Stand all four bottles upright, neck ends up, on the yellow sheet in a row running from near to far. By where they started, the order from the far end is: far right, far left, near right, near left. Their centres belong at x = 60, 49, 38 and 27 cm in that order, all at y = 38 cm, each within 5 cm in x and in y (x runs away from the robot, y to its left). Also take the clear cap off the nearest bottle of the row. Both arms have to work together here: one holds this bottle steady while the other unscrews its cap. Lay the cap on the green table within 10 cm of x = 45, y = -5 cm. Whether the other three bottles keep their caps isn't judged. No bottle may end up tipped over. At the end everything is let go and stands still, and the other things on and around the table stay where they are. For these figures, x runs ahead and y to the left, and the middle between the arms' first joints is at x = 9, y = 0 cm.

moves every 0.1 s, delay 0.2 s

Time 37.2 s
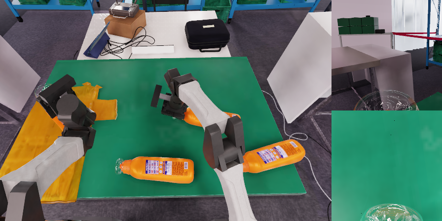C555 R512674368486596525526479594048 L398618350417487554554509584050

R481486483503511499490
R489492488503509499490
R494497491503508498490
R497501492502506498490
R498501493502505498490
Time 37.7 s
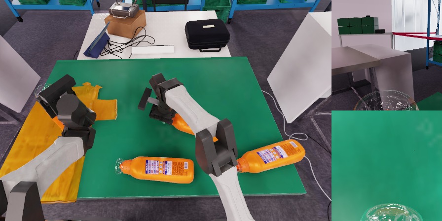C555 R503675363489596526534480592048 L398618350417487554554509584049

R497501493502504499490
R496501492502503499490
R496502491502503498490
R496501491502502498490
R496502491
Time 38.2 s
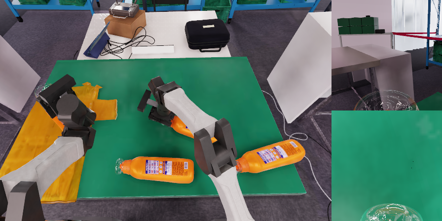C555 R502678362490596527538478590048 L398618350417487554554509584049

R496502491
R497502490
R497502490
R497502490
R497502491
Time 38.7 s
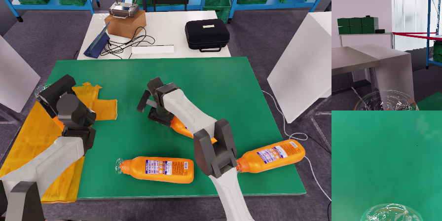C555 R502678363491595529538477590048 L398618350417487554554509584049

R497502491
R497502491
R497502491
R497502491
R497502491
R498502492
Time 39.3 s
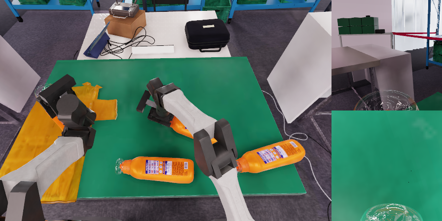C555 R502678362492595530538475589048 L398618350417487554554509584049

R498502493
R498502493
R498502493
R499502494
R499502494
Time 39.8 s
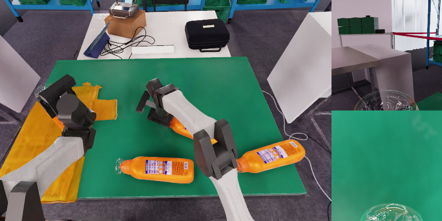C555 R502678362492595530539475589048 L398618350417487554554509584049

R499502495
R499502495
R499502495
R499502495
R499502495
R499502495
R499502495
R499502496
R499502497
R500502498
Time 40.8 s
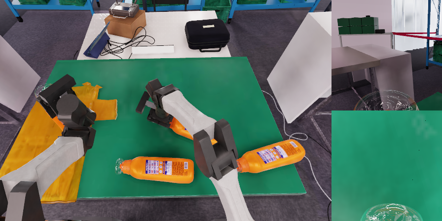C555 R502678361492595530539476589048 L398618350417487554554509584049

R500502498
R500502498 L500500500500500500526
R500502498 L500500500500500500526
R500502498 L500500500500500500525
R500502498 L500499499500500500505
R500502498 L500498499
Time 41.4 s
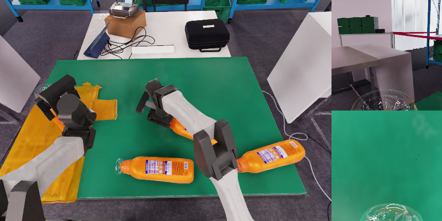C555 R502678361492595530539476589048 L398618350417488554554509584076

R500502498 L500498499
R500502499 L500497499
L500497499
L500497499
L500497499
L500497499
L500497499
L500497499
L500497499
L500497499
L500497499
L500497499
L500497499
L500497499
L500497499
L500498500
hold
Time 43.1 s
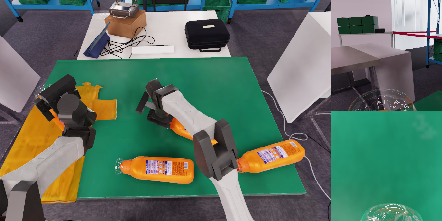C555 R502678361492595529538476589048 L398618350417488554554510584075

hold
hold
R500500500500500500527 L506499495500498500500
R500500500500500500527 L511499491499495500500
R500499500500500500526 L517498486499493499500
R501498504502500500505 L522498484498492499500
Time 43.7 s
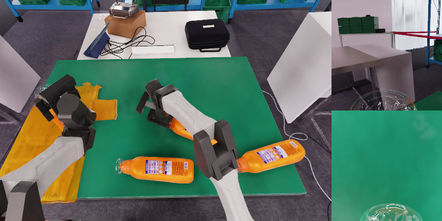C555 R501678359491596527538478590072 L399618349416488552551509585075

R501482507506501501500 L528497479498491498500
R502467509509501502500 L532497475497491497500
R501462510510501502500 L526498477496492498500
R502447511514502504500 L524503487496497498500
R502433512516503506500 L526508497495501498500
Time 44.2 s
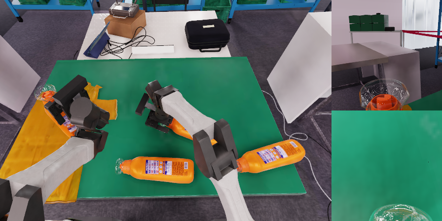C555 R501679358491596526538479590074 L410616343412490546546506589075

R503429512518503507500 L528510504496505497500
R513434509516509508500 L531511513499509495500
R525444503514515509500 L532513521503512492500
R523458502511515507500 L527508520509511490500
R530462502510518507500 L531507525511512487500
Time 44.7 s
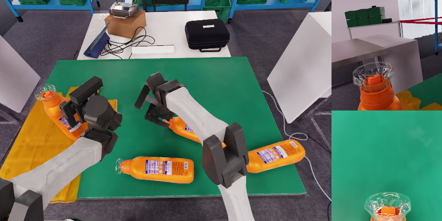C555 R502663358485592536543473586074 L420621344414497551550520584075

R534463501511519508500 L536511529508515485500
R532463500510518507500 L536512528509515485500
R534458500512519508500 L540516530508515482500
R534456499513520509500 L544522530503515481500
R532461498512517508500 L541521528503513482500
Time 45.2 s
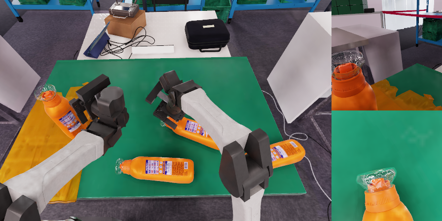C555 R513657354485589542563475574074 L430624350422508563563511577075

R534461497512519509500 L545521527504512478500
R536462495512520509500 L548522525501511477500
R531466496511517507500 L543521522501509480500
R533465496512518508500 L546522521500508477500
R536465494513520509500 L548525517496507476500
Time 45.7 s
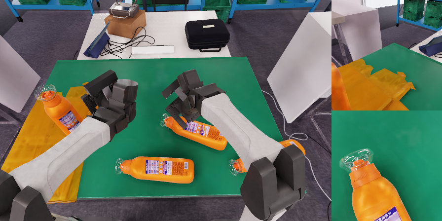C555 R525650349486585550578478558074 L442629357433525570572500569075

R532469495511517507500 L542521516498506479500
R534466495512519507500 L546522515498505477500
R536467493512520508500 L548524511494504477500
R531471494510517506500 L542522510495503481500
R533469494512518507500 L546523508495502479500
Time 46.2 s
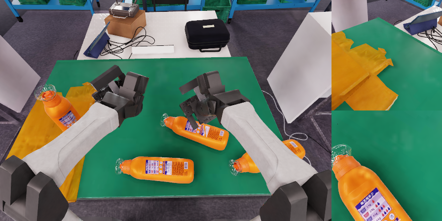C555 R536645344490581558590484539074 L454633360443544570573489567075

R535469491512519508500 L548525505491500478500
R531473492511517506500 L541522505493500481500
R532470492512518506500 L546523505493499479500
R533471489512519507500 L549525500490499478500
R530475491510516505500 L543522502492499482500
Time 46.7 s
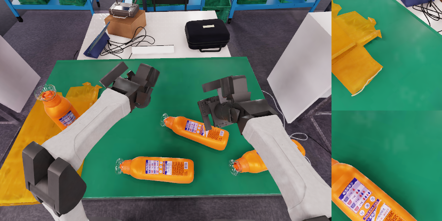C555 R547640339494577564597491520074 L465636361452561564569482570075

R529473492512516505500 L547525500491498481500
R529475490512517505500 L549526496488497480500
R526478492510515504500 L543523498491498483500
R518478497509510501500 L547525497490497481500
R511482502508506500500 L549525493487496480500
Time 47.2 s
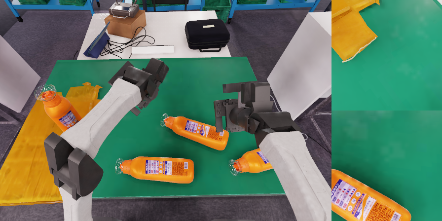C555 R556636334500572569600498503074 L478639360464575555563476574075

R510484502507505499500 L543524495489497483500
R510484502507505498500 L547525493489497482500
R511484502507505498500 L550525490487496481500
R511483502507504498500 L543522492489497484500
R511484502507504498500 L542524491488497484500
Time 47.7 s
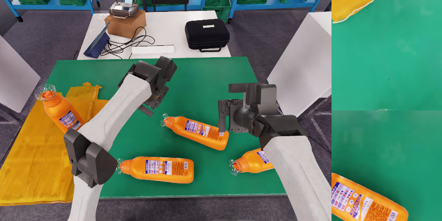C555 R556636334499572569600499502074 L490642359476586546555473579075

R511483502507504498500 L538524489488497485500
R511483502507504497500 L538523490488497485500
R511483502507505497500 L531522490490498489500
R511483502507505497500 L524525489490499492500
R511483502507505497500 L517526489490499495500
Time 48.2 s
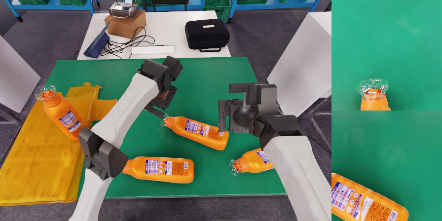C555 R556636334499572569600499502074 L500645357489592537546472584075

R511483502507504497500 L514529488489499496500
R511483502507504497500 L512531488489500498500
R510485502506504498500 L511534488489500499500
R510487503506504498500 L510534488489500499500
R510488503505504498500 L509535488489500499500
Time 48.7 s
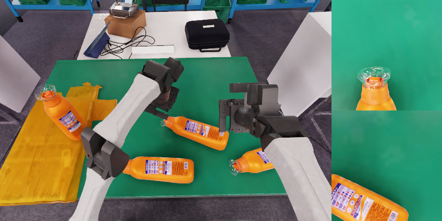C555 R556635334499571570600500502074 L502647355494594532544474586075

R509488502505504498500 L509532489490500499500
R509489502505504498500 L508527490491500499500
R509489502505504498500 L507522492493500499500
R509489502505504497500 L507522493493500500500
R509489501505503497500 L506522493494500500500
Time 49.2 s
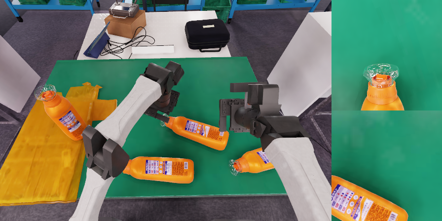C555 R556635334499571571600500502074 L503650354495596528543477587075

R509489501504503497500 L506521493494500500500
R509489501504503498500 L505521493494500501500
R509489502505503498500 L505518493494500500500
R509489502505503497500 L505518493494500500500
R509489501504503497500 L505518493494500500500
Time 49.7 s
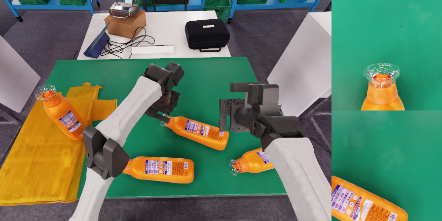C555 R556635334499571571600500501074 L504651354495596528543477587075

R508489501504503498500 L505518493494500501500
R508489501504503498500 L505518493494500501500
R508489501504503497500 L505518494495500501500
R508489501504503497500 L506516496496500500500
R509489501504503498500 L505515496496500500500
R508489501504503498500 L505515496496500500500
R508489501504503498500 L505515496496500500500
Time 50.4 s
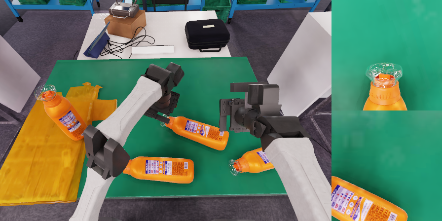C555 R556635334499571571600500501074 L504652353495597525543479588075

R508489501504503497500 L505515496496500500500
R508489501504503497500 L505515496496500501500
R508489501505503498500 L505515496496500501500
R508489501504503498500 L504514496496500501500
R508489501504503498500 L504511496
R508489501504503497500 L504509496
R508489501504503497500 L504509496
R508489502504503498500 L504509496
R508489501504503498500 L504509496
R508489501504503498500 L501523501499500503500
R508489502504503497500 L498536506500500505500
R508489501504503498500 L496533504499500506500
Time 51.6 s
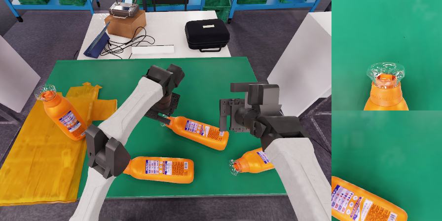C555 R556635334499571571600500501074 L505655354495597525542480588075

R508489501504503498500 L492533504499500506500
R508489502504503497500 L492535508500500506500
R508489501504503497500 L490536506499500506500
R508489501504503498500 L488534504499500506500
R508489501504503498500 L489532504499500505500
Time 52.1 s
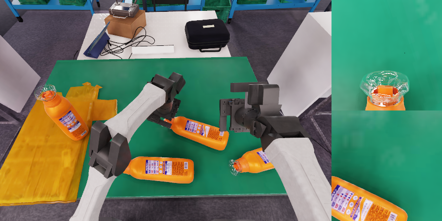C555 R556635334499571571600500501074 L505667356492597525543481588075

R508489502504503497500 L488529503498500505500
R508489501504503498500 L488525504498501505500
R508489501504503498500 L488524504498501504500
R508489502504503497500 L488523503499501504500
R508489502504503498500 L488519501498501504500
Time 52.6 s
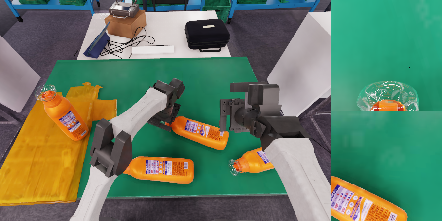C555 R556635334499571571600500501074 L504675358491597524543482589075

R508489501504503498500 L491509501499501504500
R508489501504503497500 L494500503501500503500
R508489501504503497500 L494500503
R508489501504503498500 L495500504
R508489502504503498500 L495500504
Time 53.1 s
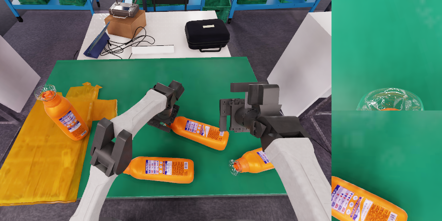C555 R556635334499571571600500501074 L504676357490597524543482589075

R508489502504503497500 L495500504
R508489502504503498500 L496499504
R509489501504503498500 L496500504
R508489502504503497500 L496499504
R508489502504503497500 L495500505
R508489501504503498500 L495500505
R508489501504503498500 L496499504
R508489502504503498500 L496499504
R508489502504503498500 L496500504
R508489502504503497500 L495499505
R508489501504503497500 L495500505
R508489502504503498500 L496499504
R508489502504503498500 L496500504
R508489501504503497500 L496499504
R508489501504503497500 L495500504
R508489502504503498500 L495500505
R508489502504503498500 L496500504
R508489501504503497500 L496499504
R508489501504503497500 L496499504
R508489502504503498500 L495500505
R508489502504503498500 L495500505
R508489501504503497500 L496499504
R508489501504503497500 L498500502501500501460
R508489502504503498500 L499500499500500500460
R508489502504503498500 L499501499499500500460
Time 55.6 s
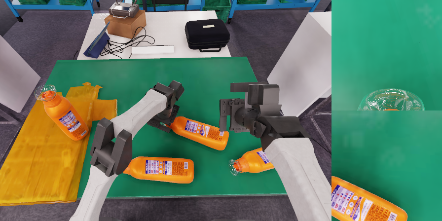C555 R556635334499571571600500501074 L504677357490597524543483589061

R508489502504503498500 L499501499499500500460
R508489501504503497500 L499500500500500500460
R508489501504503497500 L498500500500500500460
R508489501504503498500 L498500500
R507489501504503498500 L498501500
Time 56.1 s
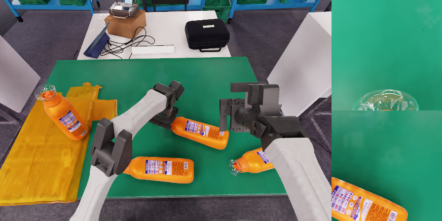C555 R556635334500571571600499501074 L504677357490597524543483589051

R507489502504503498500 L498500500
R507490502504503498500 L498501500
R507490502504503498500 L498501500
R507490501504502498500 L498500500
R507490501504502498500 L498501500
R507490501504502498500 L498501500
R506490502504502498500 L498500500
R506490502504502498500 L498501500
R506492502503502498500
R505492502503502498500 L498500500
R505493502503502498500 L498501500
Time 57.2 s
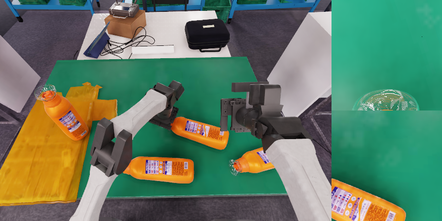C555 R557634334501570572600499500074 L504677357490597524543483589051

R505493502503502498500 L498501500
R505493502503502499500 L498500500
R504493502503502499500 L498501500
R504493502503501499500 L498501500
R504493502503501499500
R504493501503501499500
R503493501503501499500 L498501500
R503493501503501499500
R503494502502501499500
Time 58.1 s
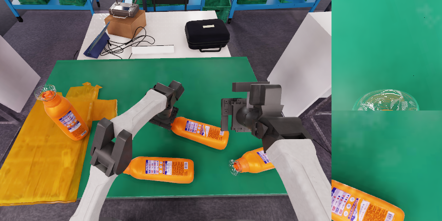C555 R557634334501569572600499500074 L504677357490597524543483589051

R503494502
R503494502
R504496501500497497500 L500485500502500499490
R505497500498493495500 L501471502505500497490
R505498499497488493500 L496457504509501498490
R504497502496485492500 L491443507513501498490
R503494505498485493500 L490441509514502499490
R503494506498484493500 L481444512515502503490
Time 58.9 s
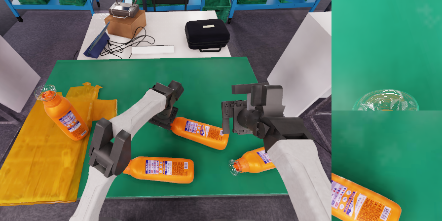C555 R558635331499573568600494507074 L503673356490596526543481588051

R504495504497483493500 L470452514515503508490
R504496505497483493500 L463459514515503511490
R504497505497482492500 L459459515515503513490
R504497505497481492500 L458457514516503514490
R505497505498482493500 L459457514516503514490
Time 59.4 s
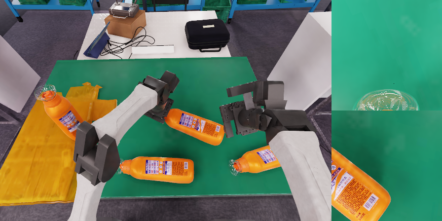C555 R559637330493579561596489525074 L494659360485590540548471583051

R505497506498482493500 L458456514516502514490
R505497505497482493500 L457455514515501515490
R505497505497481493500 L457456513515501515490
R506498506498481493500 L456455513515501515490
R507498506498481493500 L455455512515501516490
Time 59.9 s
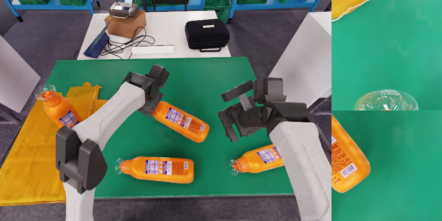C555 R560639328487585551588486546074 L481649365473579555556466576051

R506498506498481493500 L455455511514500516490
R507499506498481493500 L454456510513499517490
R507499505498481493500 L454457509513498517490
R508499505498482494500 L455458508512498517490
R508500505497481494500 L454459507511497518490
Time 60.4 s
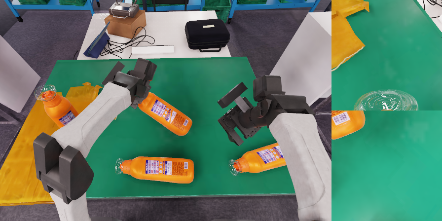C555 R561641326483590541575485564074 L467638370462563567563464569051

R508500506497481494500 L453458507511496519490
R508500506498481494500 L456460506510496519490
R508501506498481494500 L454461504508495520490
R509501505497480493500 L453462504507494521490
R509501506498482494500 L456465502506493519490
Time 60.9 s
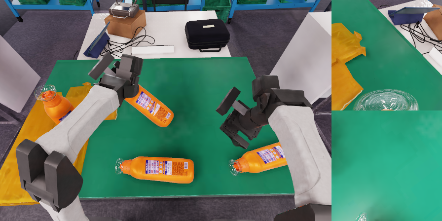C555 R563643324481594529559487580074 L453628376450545574568467566051

R511502506497481493500 L454465501505492520490
R512503504497480492500 L453465501505491521490
R512503505497482493500 L458467499504491518490
R513503504497481492500 L455469497501490519490
R514504504496480492500 L453468498502488520490
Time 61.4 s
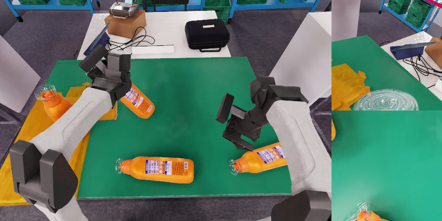C555 R564646322480596517539492592074 L439621381437526574569475568051

R513502505497483492500 L459472498501489518490
R514503505497482492500 L457480496497487519490
R514503504496480492500 L455486499496485520490
R513502504497482493500 L462492499495487517490
R513503504496481492500 L459503499490485517490
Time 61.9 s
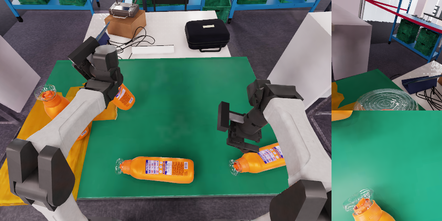C555 R567649319484599505517497599074 L423609384425503566564481574051

R513504503496480491500 L457506501490484518490
R511504503496482492500 L464505501491486515490
R510506501495482492500 L462507497488485515490
R509508499493482493500 L465504497490486514490
R508510497493483493500 L466502498491487513490
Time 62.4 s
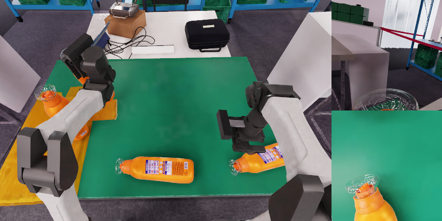C555 R570650319491600499498500600074 L409608387416489553554492584051

R505510498494486495500 L474503497490489510490
R503512496494488495500 L483507498491492507490
R503513496494490496500 L490507498495494504490
R502514495494491496500 L492507499497495503490
R502511496495492497500 L491510499497496502490
